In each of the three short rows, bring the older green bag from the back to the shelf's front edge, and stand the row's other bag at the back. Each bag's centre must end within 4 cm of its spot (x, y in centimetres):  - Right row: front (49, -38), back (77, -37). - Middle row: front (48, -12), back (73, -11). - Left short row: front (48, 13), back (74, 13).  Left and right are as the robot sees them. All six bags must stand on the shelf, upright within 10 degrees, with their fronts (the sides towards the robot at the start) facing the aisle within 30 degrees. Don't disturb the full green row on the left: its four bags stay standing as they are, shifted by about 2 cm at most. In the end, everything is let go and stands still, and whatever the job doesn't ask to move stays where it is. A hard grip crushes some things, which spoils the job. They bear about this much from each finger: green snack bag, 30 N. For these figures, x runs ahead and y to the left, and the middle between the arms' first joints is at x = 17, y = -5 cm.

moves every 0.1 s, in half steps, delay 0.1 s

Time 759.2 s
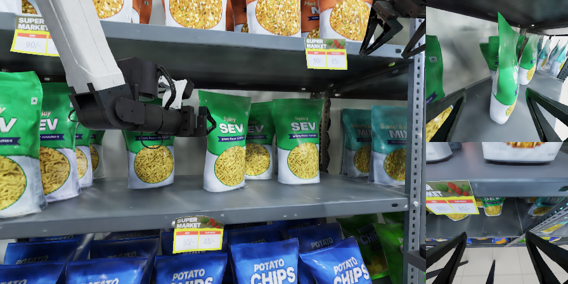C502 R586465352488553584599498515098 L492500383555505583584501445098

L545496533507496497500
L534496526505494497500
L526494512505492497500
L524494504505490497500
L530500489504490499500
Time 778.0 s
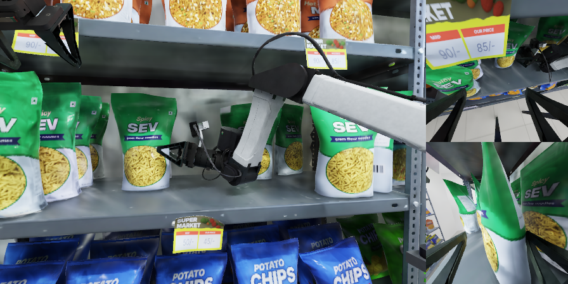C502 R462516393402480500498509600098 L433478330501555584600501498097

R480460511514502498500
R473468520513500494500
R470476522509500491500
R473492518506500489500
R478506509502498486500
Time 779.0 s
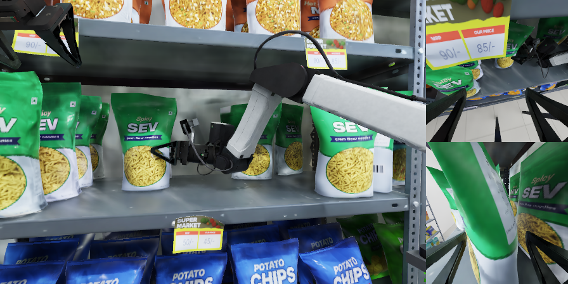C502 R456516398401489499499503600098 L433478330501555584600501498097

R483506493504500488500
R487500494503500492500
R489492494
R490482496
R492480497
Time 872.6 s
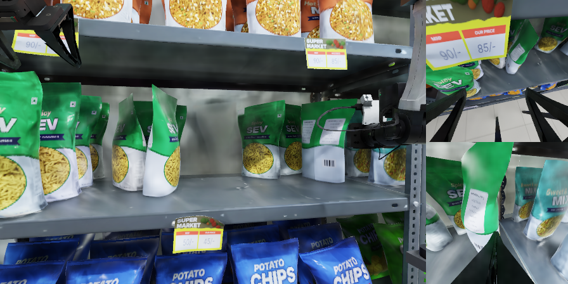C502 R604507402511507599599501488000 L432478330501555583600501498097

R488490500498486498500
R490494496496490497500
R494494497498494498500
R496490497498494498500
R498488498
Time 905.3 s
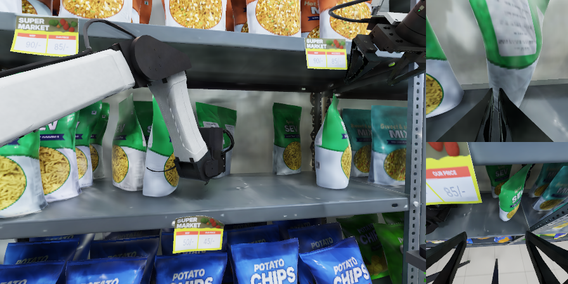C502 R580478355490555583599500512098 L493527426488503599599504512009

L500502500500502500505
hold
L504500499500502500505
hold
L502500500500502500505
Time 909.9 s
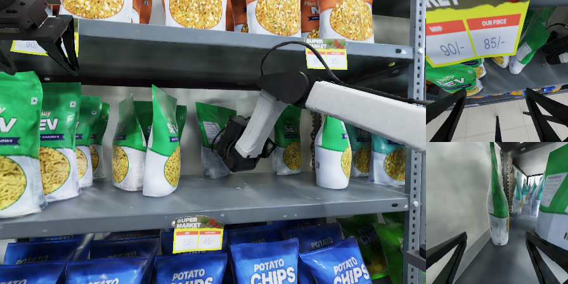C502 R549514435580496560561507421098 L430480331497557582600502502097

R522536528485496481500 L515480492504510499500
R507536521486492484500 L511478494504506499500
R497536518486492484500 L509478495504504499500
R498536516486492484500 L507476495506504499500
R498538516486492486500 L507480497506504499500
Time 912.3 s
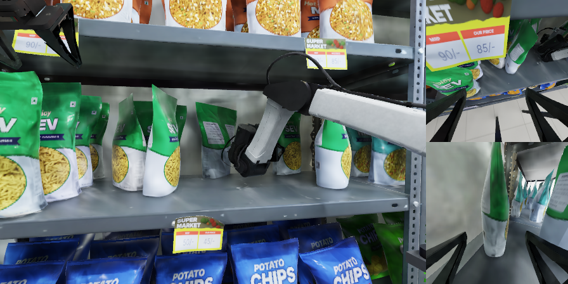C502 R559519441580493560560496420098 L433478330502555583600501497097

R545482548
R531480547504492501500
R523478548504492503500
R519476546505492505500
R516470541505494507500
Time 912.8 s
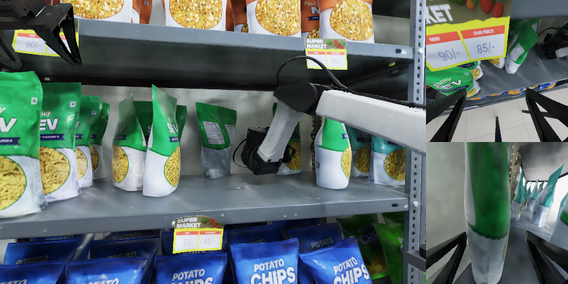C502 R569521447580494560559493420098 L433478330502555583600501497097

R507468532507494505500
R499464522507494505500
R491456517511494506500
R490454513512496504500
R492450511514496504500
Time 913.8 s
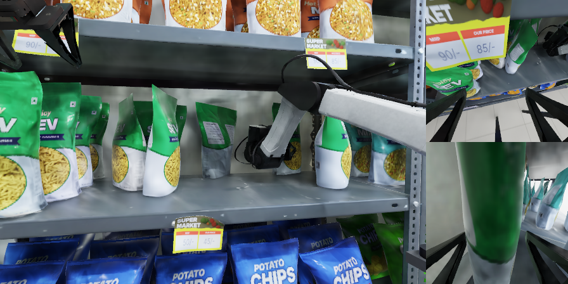C502 R570518451579494562561496421098 L433478330502555583600501497097

hold
R500506498
R500508498
R501508496
R503508496
R502506498
R502506498
R500506498
R500506498
R502506498
R502506498498500500495
R502506498498500500495
R500506498498500500490
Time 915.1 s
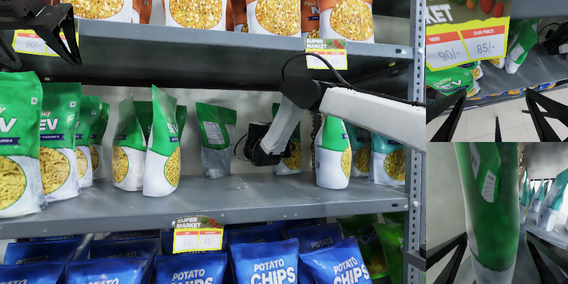C502 R570517452579494562562498421095 L433478330502555583600501497097

R500506498498500500490
R500506498498500500490
R502506498498500500490
R502506498498500498490
R500506498496500497490
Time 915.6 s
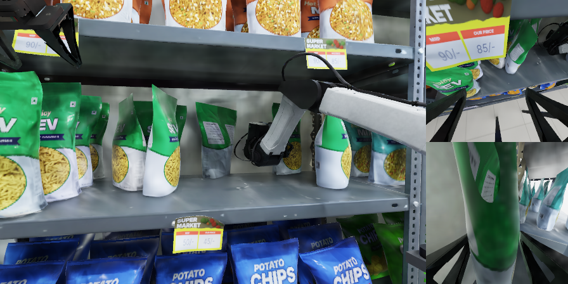C502 R570517452579494562562498421074 L433478330502555583600501497097

R500506498496500497490
R500506498498500498490
R500504498498500498490
R500504498498500498490
R500504498498500500490
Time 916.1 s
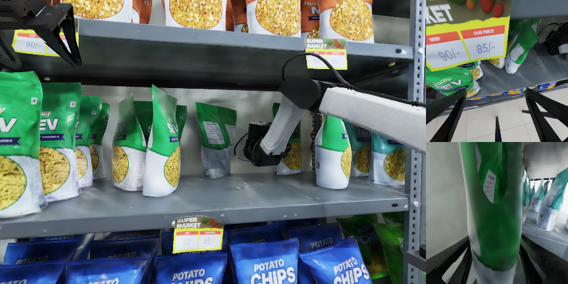C502 R570517451579494562562498421066 L433478330502555583600501497097

R500504498498500500495
R500504500498500500495
R500504500498500500495
R500504500498500500505
R500504500
R500504500
R500504500
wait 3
R500504500
hold
R492500497
R483498493498502498500
R472496487
R458494483501500496500
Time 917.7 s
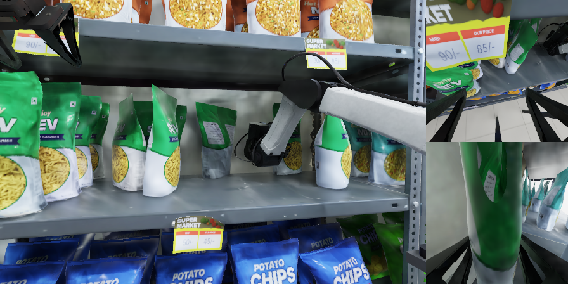C502 R570517451578494562562498421066 L433478330502555583600501497097

R433494473
R412492466503496496500
R392494455506492499500
R383494447508488501500
R382496439509486506500
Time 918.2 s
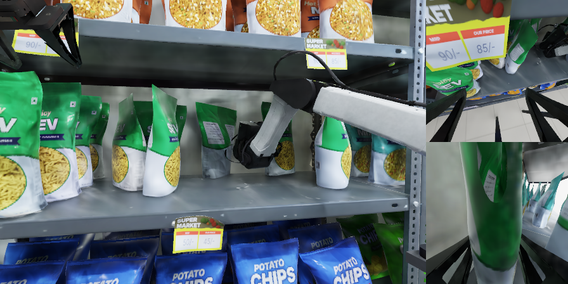C502 R557516445578494562562493422066 L433478330502555583600501497097

R387496434509484506500
R398496429509482507500
R407496425507480505500
R426494430503482505500
R439492436500482502500
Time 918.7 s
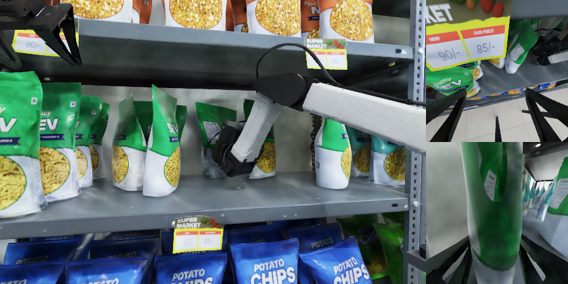C502 R537517433570494571571497429066 L433478330502555583600501497097

R453490440500482502500
R463490441502482502500
R469490442504478503500
R473490443504476503500
R478490446504474503500
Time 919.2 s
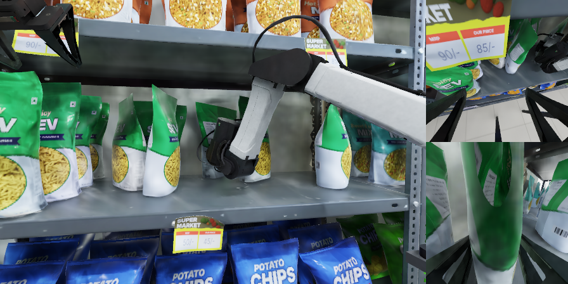C502 R531517420562495578578496438066 L433478330502556583600501497097

R481490451506472503500
R486488457506472503500
R490488462504472503500
R495488465503472505500
R497486467501472504500
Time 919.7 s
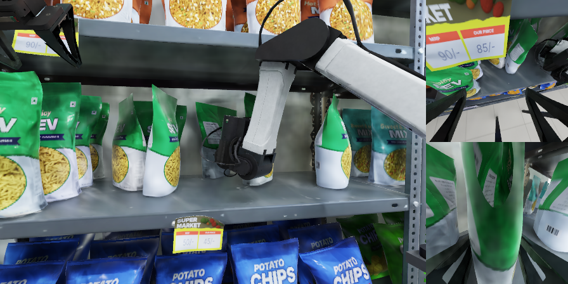C502 R532517409551496586586495449066 L433478330502556583600501497097

R498484471501474504500
R500484474501474506500
R506484475501472506500
R513484472501470506500
R512486476501470506500
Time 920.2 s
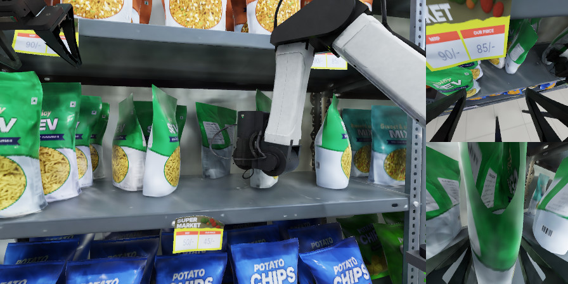C502 R538516401537499593593495463066 L433478330502556583600501497097

R511490481501472506500
R506492491503476507500
R505492495503480507500
R498492500503486505500
R491492503504490503500
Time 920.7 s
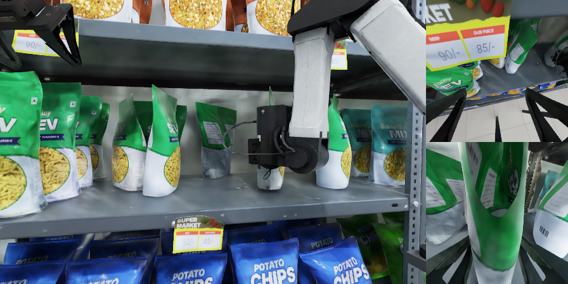C502 R541516397526501597597496474066 L433478330502556583600501497097

R489492504504494503500
R489492506504494503500
R489492506504494503500
R489492506504494503500
R489494504504494503500
R489494504504494503500
R489494504502494502500
R489494504502494502500
R491494503
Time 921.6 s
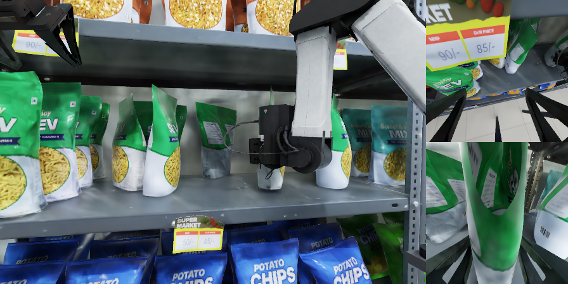C502 R541516397524501597597496476066 L433478330502556583600501497097

R491494503
R496494501
R498494502
R498494502
R498494502
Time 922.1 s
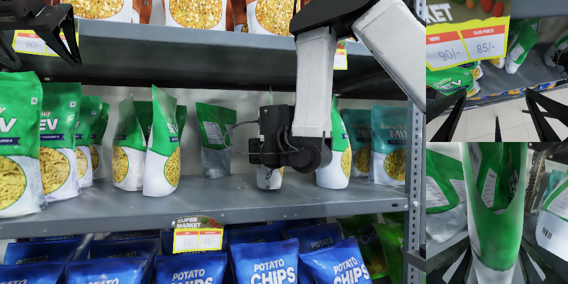C502 R541516397522501598597496478066 L433478330502556583600501497097

R498494502
R500496502
R500496502
R500496502
R500496500
R500496500
R500496500
R502496500502502502533
R502496500502502502533
R504496501502504502519
R506498499
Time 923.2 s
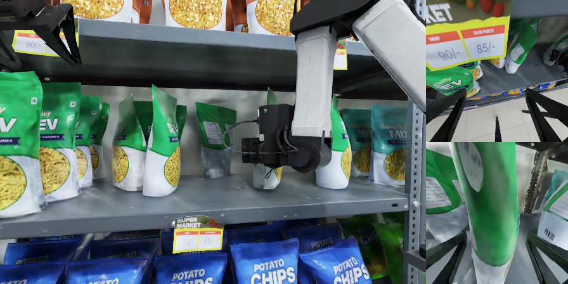C502 R540515398521500598598497479098 L433478330502556583600501497097

R506500499
R509502497
R503502480
R498502461496504499500
R496500435492502501500
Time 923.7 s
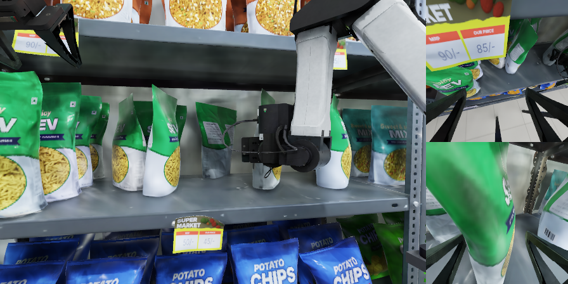C502 R539515397521500598598498479098 L433478330502556583600501497097

R500502413488500500500
R531508406482500499500
R557518406478498497500
R590524429474496496500
R602528453473492494500
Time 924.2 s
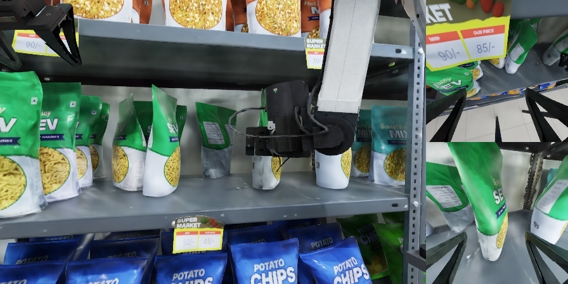C502 R543510380517507598599502483098 L433478330502556583600501497097

R607536478471488491500
R606544492469482489500
R591550498467476489500
R577554498469472489500
R559556497470468487500
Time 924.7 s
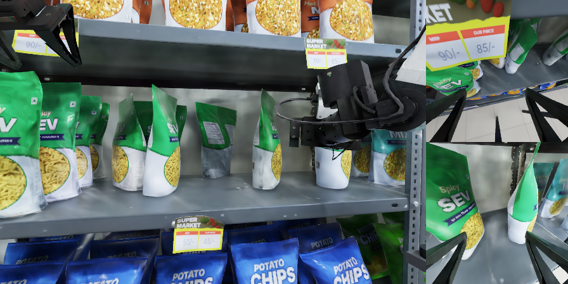C502 R569507379517515598598506482098 L432478330502556583600501497097

R551562496470466485500
R543558497472464487500
R539552496475464490500
R533550495479464491500
R527544494483464493500
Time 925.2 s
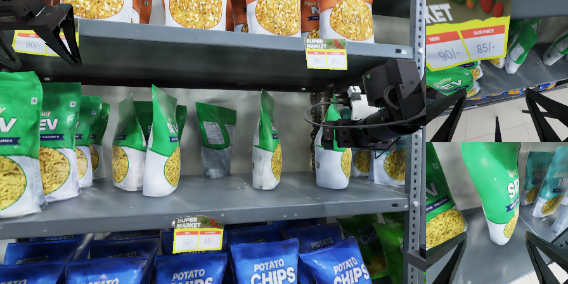C502 R587511381512525596599502488098 L432478330502555583600501497097

R519536497489464494500
R512534498488466496500
R502524500492468497500
R497508504499472496500
R489500508503478496500
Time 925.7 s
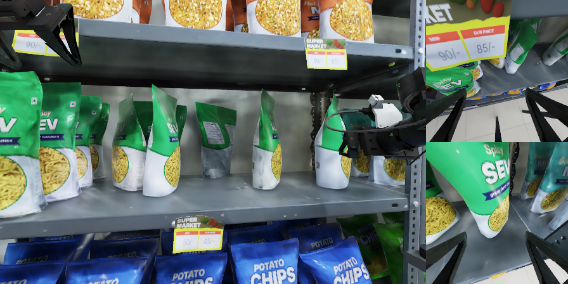C502 R595517379502532595600502497098 L432478330502555583600501497097

R485496508503482494500
R487492508505486495500
R491488509507490495500
R494490509507492495500
R496490510505494495500
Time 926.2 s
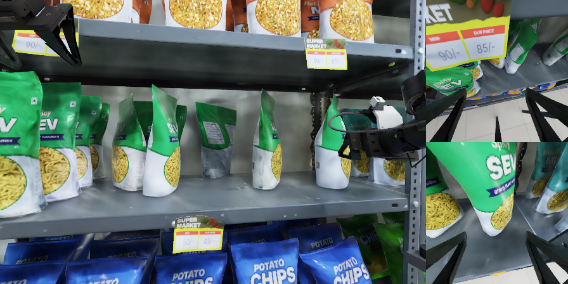C502 R594518379497533594600503503098 L432478330502555583600501497097

R499488508505494495500
R499486506507496495500
R499492504
hold
hold
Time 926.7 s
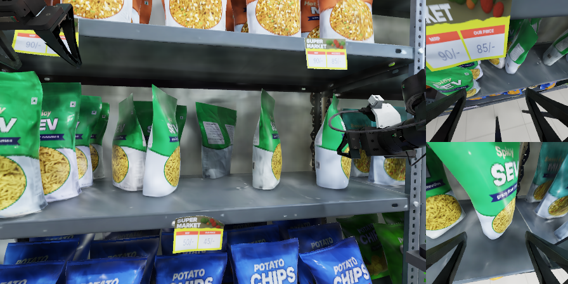C502 R593516380495530595600500505098 L432478330502555583600501497097

hold
R500504498
R498506498
R498506498
R500506498
R500506498
R500504498
R498504498
hold
R502504500498502502495
R508504503498502502495
R509504506498504502490
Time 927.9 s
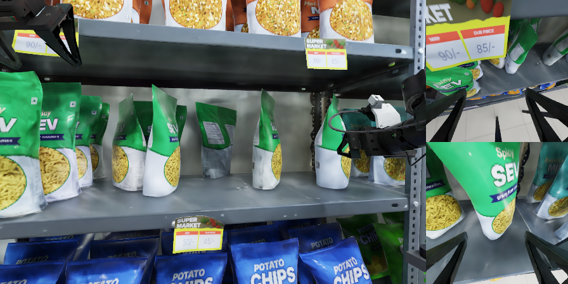C502 R593516381495530595600500506095 L432478330502555583600501497097

R511502508500504500490
R513494510502504500490
R514488512504504499490
R525486522506508499490
R535484532508510499490
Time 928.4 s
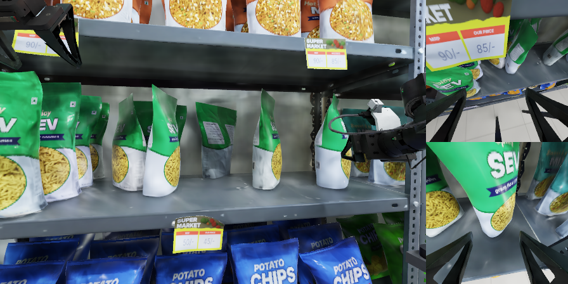C502 R594519381495533594600501505076 L432478330502555583600501497097

R544482541508510499490
R545476546512512498490
R530474551515506496490
R516478553514502498490
R501478557514496498490
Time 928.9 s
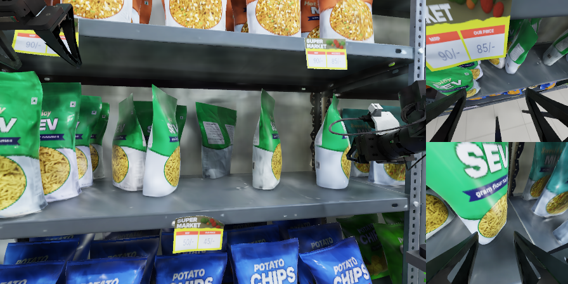C502 R600521388499532595600501501055 L432478330502555583600501497097

R488476561516494499490
R476476565516490499490
R473478567516490501493
R477478567516490501500
R477478567516490501500
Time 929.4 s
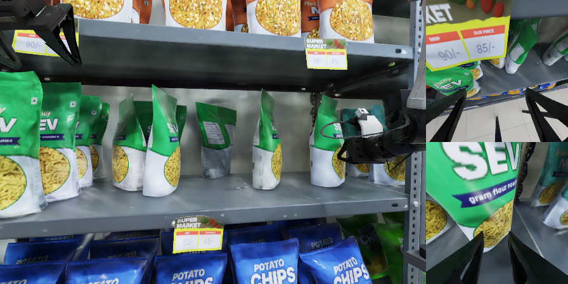C502 R596521397492528596600500508041 L432478330502555583600501497097

R474478565514488502500
R470480564514486502500
R468480564512486504500
R466486563512484504500
R467486556510486504500
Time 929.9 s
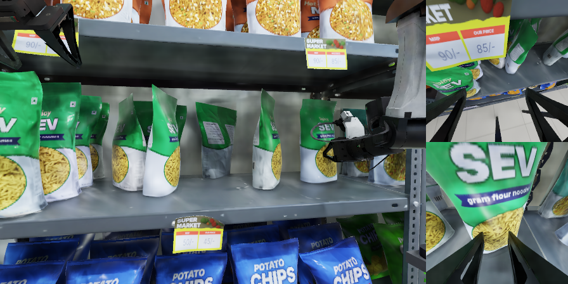C502 R591520410483522596598499517041 L432478330502555583600501497097

R470490548508486503500
R479490529505490505500
R483492518503492505500
R484492510503494505500
R487494508503496505500
